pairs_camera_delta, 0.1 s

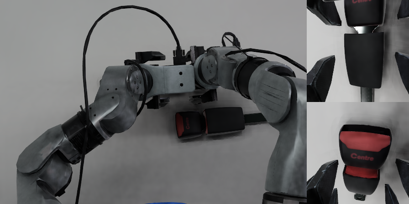R 72 -45 966, -25 9 96, 11 99 -6, 69. L 19 -44 955, 40 -8 91, 6 100 6, 70. Camera 964, 0 -20 -98

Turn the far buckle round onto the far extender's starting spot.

R: position x=+16 y=-4 z=+3 rotation rx=+0.2 ry=+2.6 rz=+0.9 grip=+1 | L: position x=-8 y=+2 z=+6 rotation rx=-1.0 ry=-1.5 rz=-1.2 grip=+1
